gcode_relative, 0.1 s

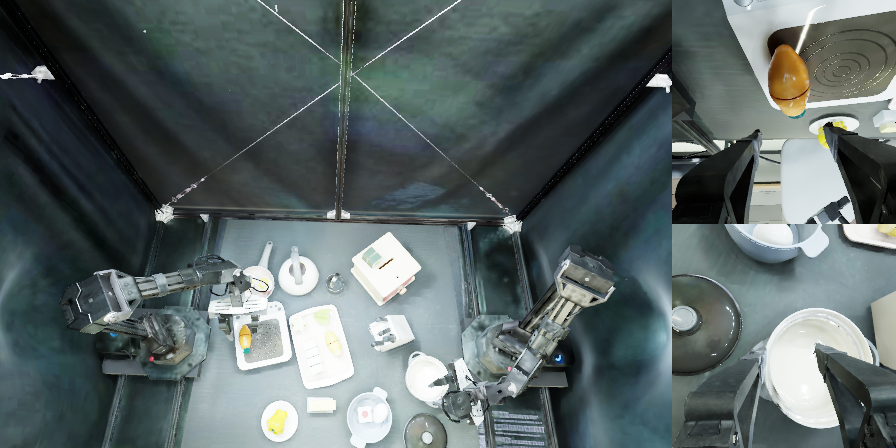R -123 -264 94, -6 68 -73, 92 32 22, 35. L 11 258 100, -55 -4 -83, 10 -99 -2, 49. Camera -196 14 1241, 44 0 -90, 2 -100 2

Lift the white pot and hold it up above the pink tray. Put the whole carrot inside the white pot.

T1 G91 G1 X0.8 Y-3.8 Z-1.2 A-0.2 B0.1 C4.2 S34.3
T2 G91 G1 X0.0 Y0.0 Z0.0 A0.0 B0.0 C0.0 S49.2
